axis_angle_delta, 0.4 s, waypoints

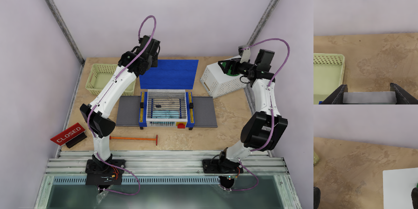R 459 -323 292, 78 50 -39, 41 -87 -28, 88. L 446 79 342, 80 -1 -60, -2 -100 0, 40. Camera -166 25 949, 50 1 -87, 0 -100 -1

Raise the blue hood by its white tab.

right position: 0.0 0.0 0.0; rotation: -0.05 -0.88 0.48 0.1
left position: 0.9 -0.2 -0.1; rotation: -0.18 -0.98 -0.05 1.0; gripper: 3.6
